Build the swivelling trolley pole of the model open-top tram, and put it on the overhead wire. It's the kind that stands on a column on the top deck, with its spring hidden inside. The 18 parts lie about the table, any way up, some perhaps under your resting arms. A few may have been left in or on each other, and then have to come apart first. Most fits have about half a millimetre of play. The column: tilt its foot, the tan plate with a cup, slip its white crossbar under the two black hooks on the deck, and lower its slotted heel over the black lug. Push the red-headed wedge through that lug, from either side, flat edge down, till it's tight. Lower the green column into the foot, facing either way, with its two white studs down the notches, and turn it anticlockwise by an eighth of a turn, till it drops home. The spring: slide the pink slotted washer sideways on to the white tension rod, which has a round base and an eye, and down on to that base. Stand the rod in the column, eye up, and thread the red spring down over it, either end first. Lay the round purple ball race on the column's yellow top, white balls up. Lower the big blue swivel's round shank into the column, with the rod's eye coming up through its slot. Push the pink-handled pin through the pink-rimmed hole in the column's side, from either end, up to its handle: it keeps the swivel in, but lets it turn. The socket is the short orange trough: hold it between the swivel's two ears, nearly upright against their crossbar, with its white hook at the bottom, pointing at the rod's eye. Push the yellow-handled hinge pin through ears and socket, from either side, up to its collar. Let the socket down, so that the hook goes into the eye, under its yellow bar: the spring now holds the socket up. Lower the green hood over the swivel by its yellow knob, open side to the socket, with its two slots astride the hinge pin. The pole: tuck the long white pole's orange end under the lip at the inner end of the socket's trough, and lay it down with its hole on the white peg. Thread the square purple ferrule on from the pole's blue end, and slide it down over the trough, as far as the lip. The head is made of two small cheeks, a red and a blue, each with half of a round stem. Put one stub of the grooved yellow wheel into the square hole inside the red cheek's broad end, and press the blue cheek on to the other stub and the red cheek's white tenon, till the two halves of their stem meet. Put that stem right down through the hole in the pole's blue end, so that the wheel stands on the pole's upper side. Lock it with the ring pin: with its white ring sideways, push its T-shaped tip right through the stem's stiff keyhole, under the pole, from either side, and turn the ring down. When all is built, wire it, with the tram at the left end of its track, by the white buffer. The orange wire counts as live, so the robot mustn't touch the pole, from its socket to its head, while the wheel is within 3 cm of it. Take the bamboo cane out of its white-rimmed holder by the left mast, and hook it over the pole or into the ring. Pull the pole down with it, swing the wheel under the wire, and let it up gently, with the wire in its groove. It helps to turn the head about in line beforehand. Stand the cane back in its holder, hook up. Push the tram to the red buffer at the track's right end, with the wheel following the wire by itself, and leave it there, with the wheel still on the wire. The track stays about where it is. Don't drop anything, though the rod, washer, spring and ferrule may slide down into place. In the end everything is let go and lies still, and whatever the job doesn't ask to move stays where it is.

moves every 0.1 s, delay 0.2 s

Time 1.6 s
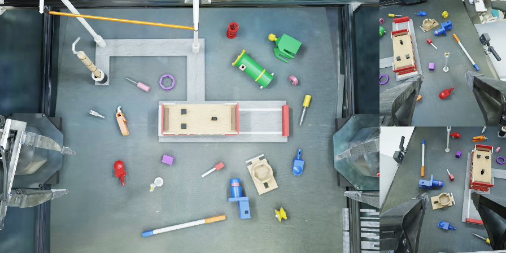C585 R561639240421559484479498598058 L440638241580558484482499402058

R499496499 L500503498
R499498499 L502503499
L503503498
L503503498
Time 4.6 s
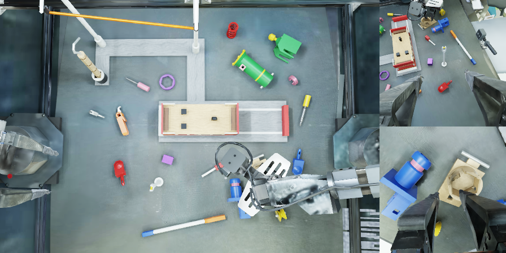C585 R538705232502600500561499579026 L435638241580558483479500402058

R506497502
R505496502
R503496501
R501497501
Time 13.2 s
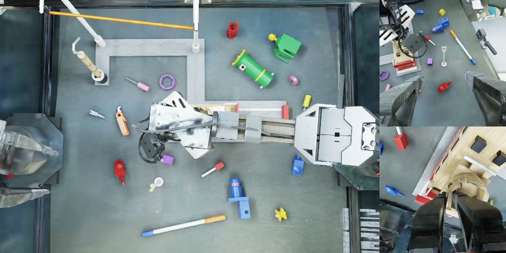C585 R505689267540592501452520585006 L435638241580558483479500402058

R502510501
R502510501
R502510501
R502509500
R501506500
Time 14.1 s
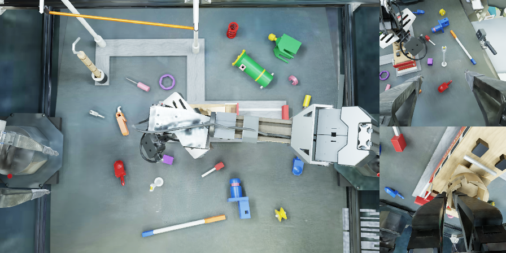C585 R505691267542591501453521586006 L435638241580558483479500402058

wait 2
R500500501
R500501501
R500502501
R499503501
R500504501
R500504501499501500495
R498502501
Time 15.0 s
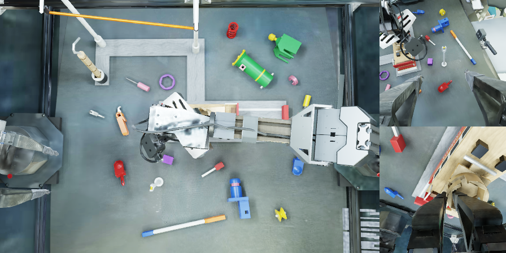C585 R505692267542591501453521586006 L435638241580558483479500402058

R497502501
R495501501
R494501501500500502495
R493501501
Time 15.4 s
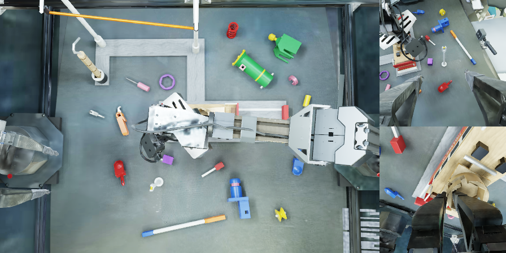C585 R505692267543590500454522586006 L435638241580558483479500402058

R493502501500500503495
R493502501500500504495
R493501500500500504495
R494502500500500507495
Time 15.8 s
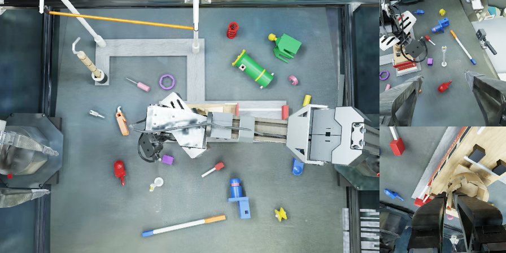C585 R504693267542591500453521586006 L435638241580558483479500402058

R497503501500500509495
R499504501499500511495
R500504500499500512495
R500504500499500512495
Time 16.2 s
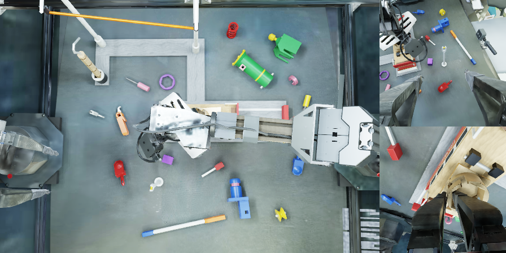C585 R503694267536593501452517586006 L435638241580558483479500402058

R501504500500500512495
R501503500500500512495
R501504500500500512495
R501504499499500511495
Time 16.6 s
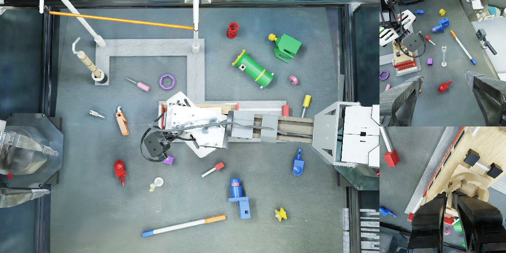C585 R503695268523597501450511586006 L435638241580558483479500402058

R501504499499500511495
R501504499499500511495
R501504500500500511495
R501503499500500508495
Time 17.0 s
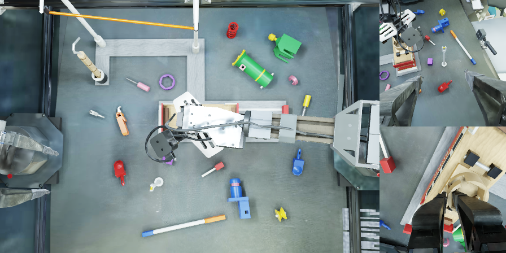C585 R503697268510599501449504586006 L435638241580558483479500402058

R500500499500500504495
hold
hold
hold
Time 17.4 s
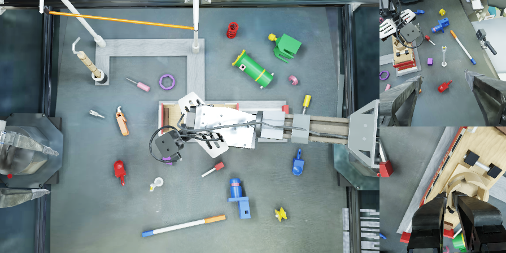C585 R504698268502600501449500586006 L435638241580558483479500402058

R500500500499500501514
R500500500499500501510
R501499500499500500507
hold
R499498501
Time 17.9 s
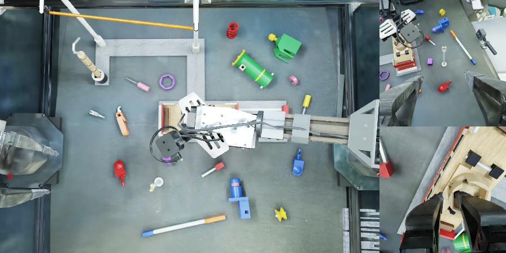C585 R504698267502600501449501586015 L435638241580558483479500402058

R499498501
R499498500
R499498500
R498498501
R498498501
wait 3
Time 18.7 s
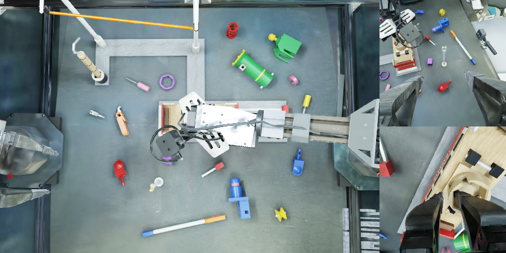C585 R504698268503600500449501586015 L435638241580558483479500402058

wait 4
R500494500
R501487500
R500477500
R500470499
R507479489499499505510
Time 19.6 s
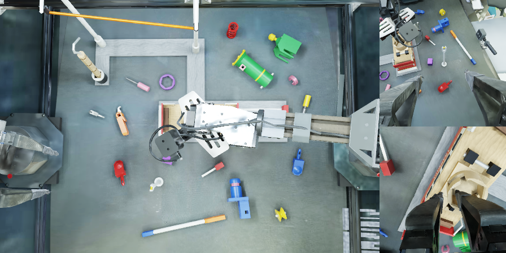C585 R504695268503600500449501586015 L435638241580558483479500402058

R514489478497499510510
R526507461494498510513
R535521446492497508508
R537532443491498508506
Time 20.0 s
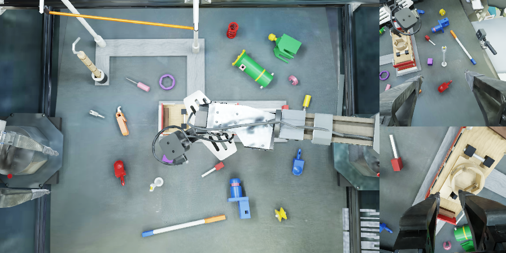C585 R506689264495600498449499586025 L435638241580558483479500402058

R535537447491500511500
R521537466494501509500
R509535482497502506500
R504525493
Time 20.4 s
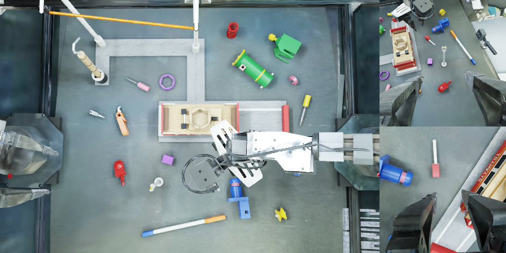C585 R516696249484598489447500585033 L435638241580558483479500402058

R504517496
R506514496500499497500
R507513496500499496500
R507513496500500496500
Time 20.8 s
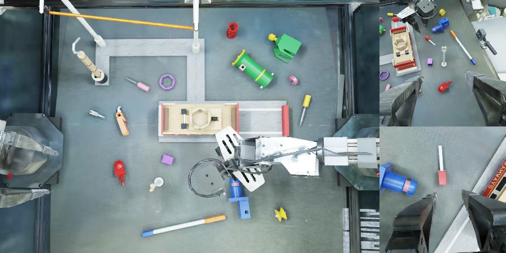C585 R516701245475596487449498586033 L435638241580558483479500402058

R507512496500499496500
R506509498
R504506499
R502503500
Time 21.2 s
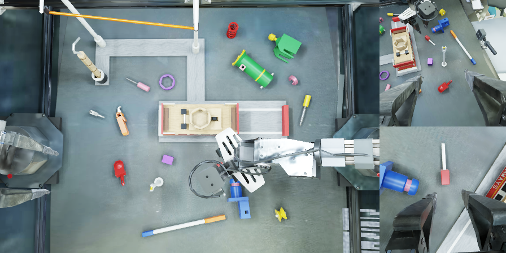C585 R517703244477597487448499586033 L435638241580558483479500402058

hold
hold
hold
hold
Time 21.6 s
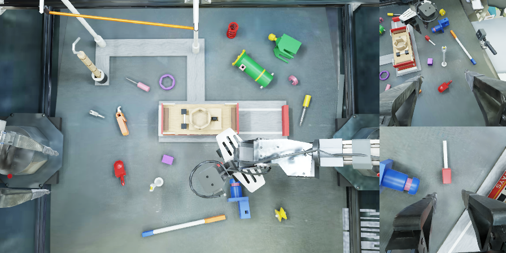C585 R518704244479597487448500586033 L435638241580558483479500402058

R499506499
R497510498
R497514498
R497513498
R497509498
R498508498
